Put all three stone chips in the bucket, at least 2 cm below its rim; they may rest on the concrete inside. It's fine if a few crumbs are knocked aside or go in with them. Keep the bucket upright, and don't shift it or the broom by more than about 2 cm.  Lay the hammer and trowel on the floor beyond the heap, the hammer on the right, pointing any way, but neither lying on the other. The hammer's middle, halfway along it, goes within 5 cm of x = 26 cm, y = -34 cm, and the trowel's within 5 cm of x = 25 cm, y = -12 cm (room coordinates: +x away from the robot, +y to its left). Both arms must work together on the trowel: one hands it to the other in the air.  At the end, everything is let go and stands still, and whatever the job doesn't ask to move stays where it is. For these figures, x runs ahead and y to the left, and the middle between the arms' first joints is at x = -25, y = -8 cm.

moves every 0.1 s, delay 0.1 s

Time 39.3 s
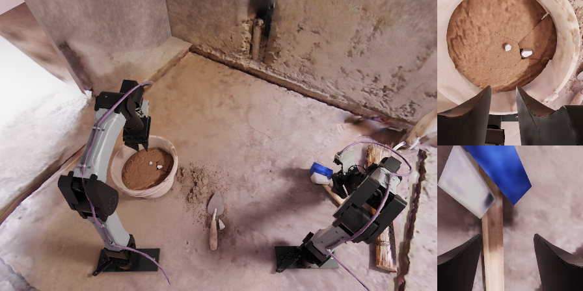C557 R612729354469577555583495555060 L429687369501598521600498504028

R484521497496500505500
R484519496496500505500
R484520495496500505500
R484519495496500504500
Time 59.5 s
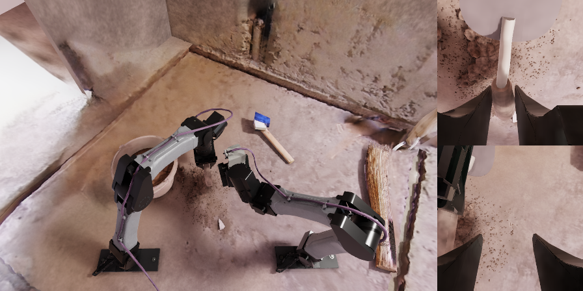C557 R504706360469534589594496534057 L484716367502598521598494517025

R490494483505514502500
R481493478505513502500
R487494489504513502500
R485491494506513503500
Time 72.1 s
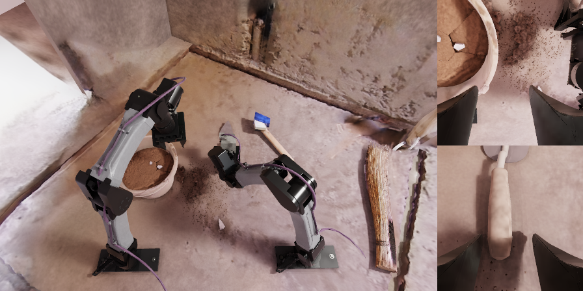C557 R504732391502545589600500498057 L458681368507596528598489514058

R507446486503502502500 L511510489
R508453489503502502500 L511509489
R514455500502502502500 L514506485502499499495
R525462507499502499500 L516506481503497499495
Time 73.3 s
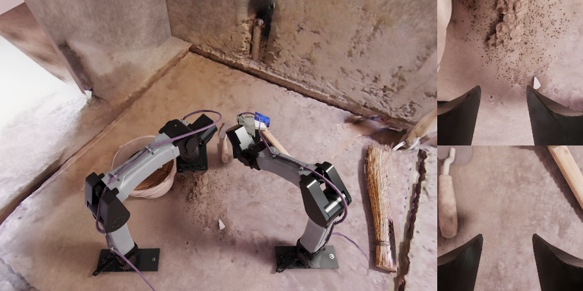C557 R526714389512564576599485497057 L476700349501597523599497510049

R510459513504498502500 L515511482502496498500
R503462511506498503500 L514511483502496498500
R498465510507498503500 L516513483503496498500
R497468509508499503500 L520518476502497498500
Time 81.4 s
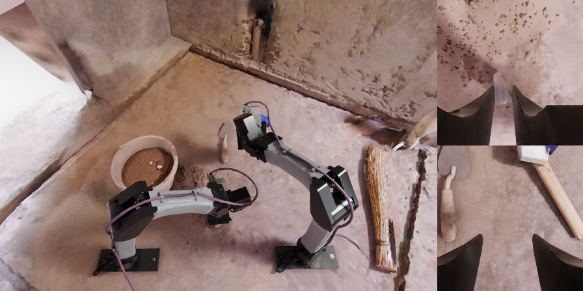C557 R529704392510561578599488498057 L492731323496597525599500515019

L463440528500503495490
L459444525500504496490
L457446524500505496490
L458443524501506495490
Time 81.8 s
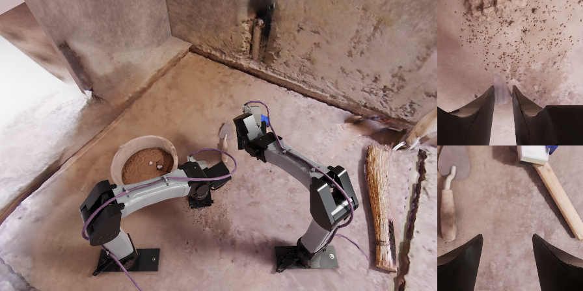C557 R529704392510561578599488498057 L475718331494597523598501518019

L458440523501506495490
L457441523502507495490
L456444523502507494490
L459455521502508494490
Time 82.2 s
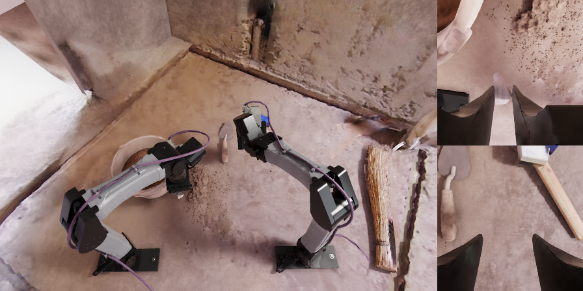C557 R529704392510561578599488498057 L458704339494598521598502519019

L464465520503508495490
L466473517502509495490
L478477511502508495490
L479484511503508496490
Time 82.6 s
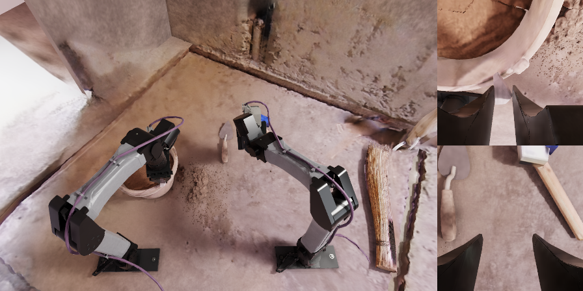C557 R529704392510561578599488498057 L445699345495598519598502518019

L477490514504507496490
L469496517503506496490
L478496511503506497490
L482504507502507497490
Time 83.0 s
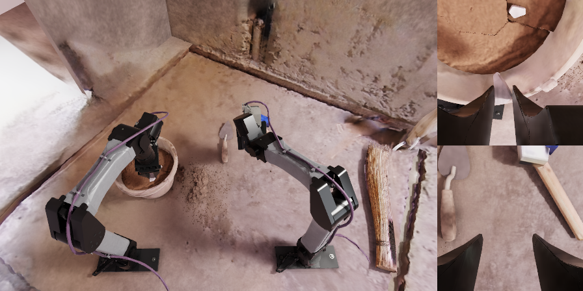C557 R529704392510561578599488498057 L435701350495598519598501518019

L485509508502506497490
L483512507502505497490
L486509506502505497490
L492504504502505497490
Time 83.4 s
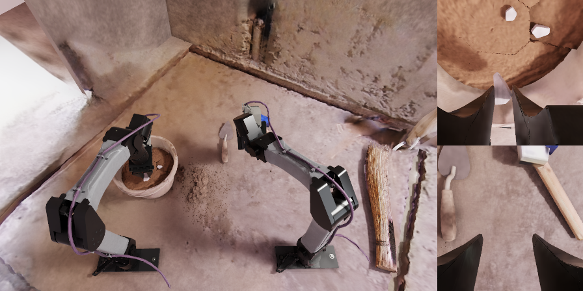C557 R529704392510561578599488498057 L430707352496598519599501516019

L496502503502504497490
L499502503502504497490
L500503502502503498490
L500502503502503498490
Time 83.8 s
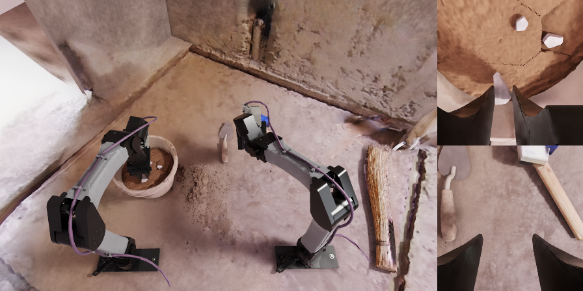C557 R529704392510561578599488498057 L428710353497598519599500514019

L500502503502502498490
L499502503502502497490
L499502502502502497490
L500500502501502498490
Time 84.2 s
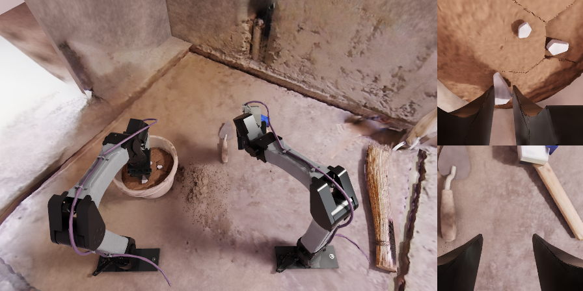C557 R529704392510561578599488498057 L427713353497598520599500514019

L501499502501502498490
L501499502
L501499502
L501499502
L501499502501502498520
L501499502501502498520
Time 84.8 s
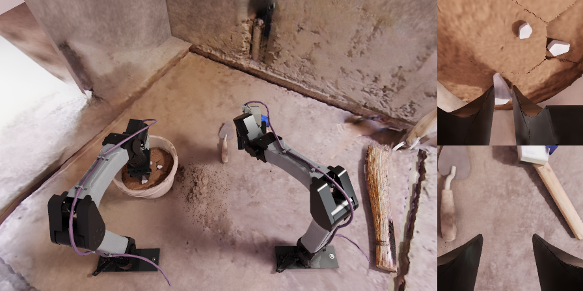C557 R529704392510561578599488498057 L427713353498598520599500513023

L501497502501501498515
L502496501
L502496501
L501496501
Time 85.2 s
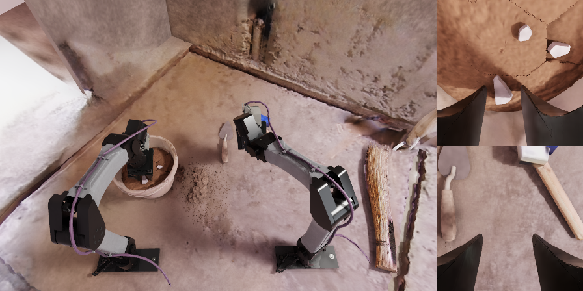C557 R529704392510561578599488498057 L427714354499598520599499512038

L501496501
L501496501
L501496501
L501496501
L501496501
L501496501
L500496502
L500496502
L499497502
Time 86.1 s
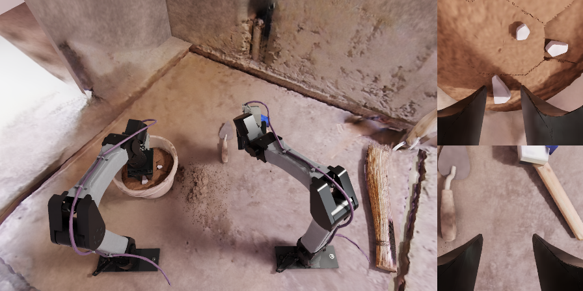C557 R529704392510561578599488498057 L428713354500598520599498512038

L499498501
hold
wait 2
L499492500502500500500
L500485501503500500500
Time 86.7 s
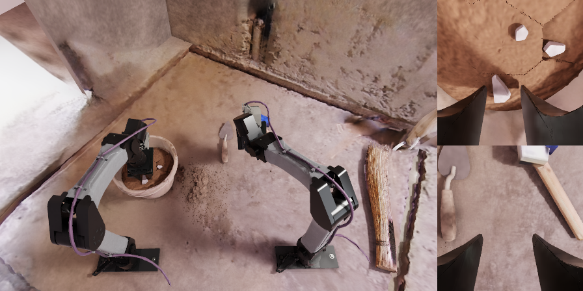C557 R529704392510561578599488498057 L428713354500598521599497512038

L500471500504500500500
L500463499504500500500
L500457495501500500500
L501454491499500501500
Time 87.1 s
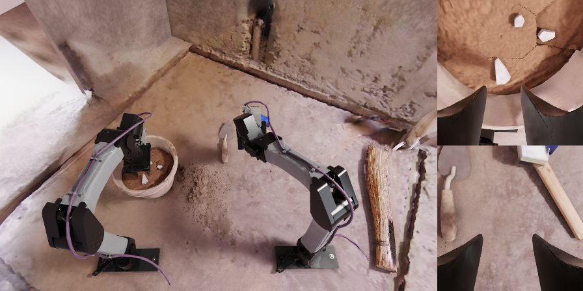C557 R529704392510561578599488498057 L428700353500597523599497512038

L501461493498500501500
L502470497
L502488500
L502501502497499501500
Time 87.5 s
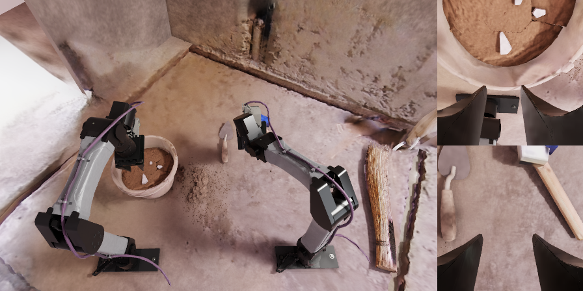C557 R529704392510561578599488498057 L427686350501597525599496512038

L502507502496500501500
L502508502495500501500
L502507502496500501500
L502507501496500501500
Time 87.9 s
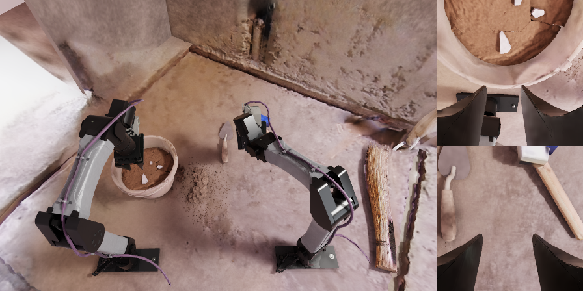C557 R529704392510561578599488498057 L427687350500597523599497512038

L502506501
L501504500
L501502500
hold
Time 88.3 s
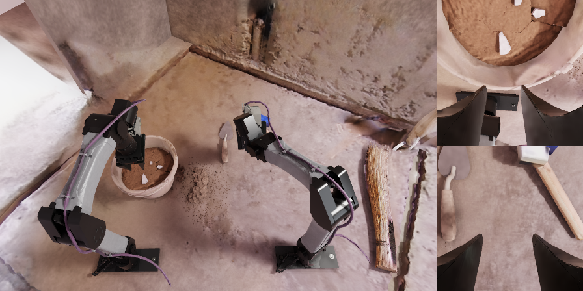C557 R529704392510561578599488498057 L428688351500598521599497512038

hold
hold
hold
hold
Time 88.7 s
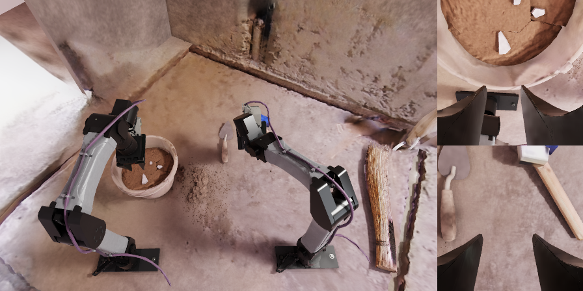C557 R529704392510561578599488498057 L428688351500598521599497512038

hold
hold
hold
hold
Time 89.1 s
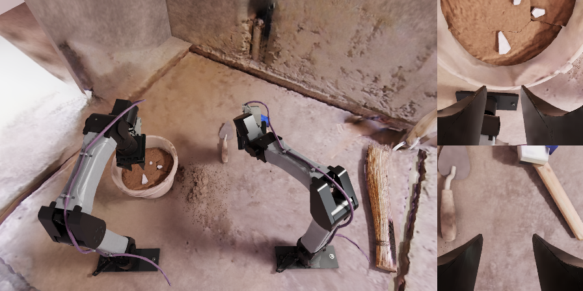C557 R529704392510561578599488498057 L428688351500598521599497512038

hold
hold
hold
hold
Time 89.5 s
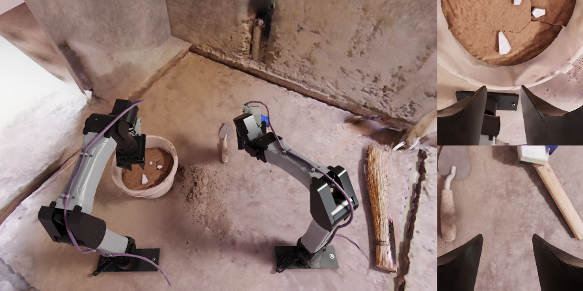C557 R529704392510561578599488498057 L428688351500598521599498512038

done
